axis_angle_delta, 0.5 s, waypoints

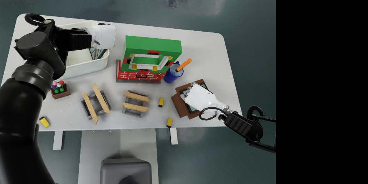R 392 -177 134, 14 -5 -99, 34 94 0, 17, tips -63 125 174, -72 165 191, -67 123 143, -86 121 132, -107 126 124. L 589 209 168, 36 22 -91, 20 -97 -15, 24, tips 31 115 191, 33 175 200, 40 128 150, 61 130 141, 82 136 135. Camera 195 170 748, 31 -19 -93, 0 -98 20

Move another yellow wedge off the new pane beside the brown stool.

right position: -5.0 10.9 -7.2; rotation: 0.00 -0.05 1.00 20.2; gripper: 0.0
left position: 0.0 0.0 0.0; rotation: -0.14 -0.88 0.46 0.1; gripper: 2.9; thumb: 0.0 0.0 0.0; index: 0.0 0.0 0.0
